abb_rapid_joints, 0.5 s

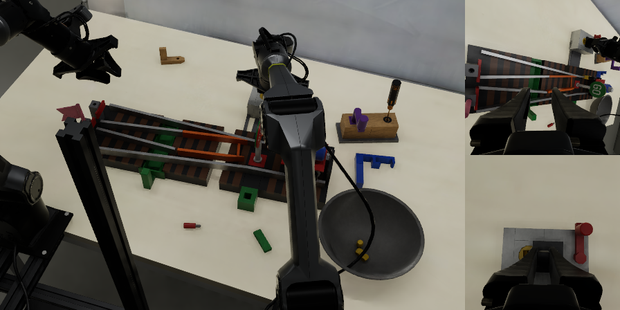R joints 25 138 -114 -9 46 24, 515 -40 66, 42 7 -91, 17 -99 0, 14. L joints 13 76 -53 -37 60 9, 291 247 207, 40 -43 -81, 28 -78 56, 28. Camera -360 -317 960, 57 25 -78, 40 -92 0
T_ROB_R: MoveAbsJ [24.8,138.3,-114.2,-9.1,46.4,24.5], vmax, fine, tool0;
T_ROB_R: g_MoveTo 14.0;
T_ROB_L: MoveAbsJ [12.7,76.5,-53.5,-37.2,60.0,8.5], vmax, fine, tool0;
T_ROB_L: g_MoveTo 28.0;

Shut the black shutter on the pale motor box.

T_ROB_R: MoveAbsJ [27.2,140.0,-118.0,-10.1,48.9,27.0], vmax, fine, tool0;
T_ROB_R: g_MoveTo 7.7;
T_ROB_L: g_MoveTo 28.3;
